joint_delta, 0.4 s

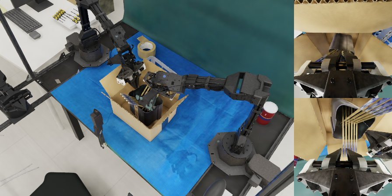R joints 19 2 16 -30 66 -66, -31 -75 193, 38 29 -88, -15 95 25, 15. L joints -9 4 20 1 47 169, -65 50 143, -4 -33 -94, 100 2 -5, 0. Camera -617 -523 1074, 46 41 -79, 67 -74 0

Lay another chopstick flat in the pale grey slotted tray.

R486511524492464509501 L502507498497508501500
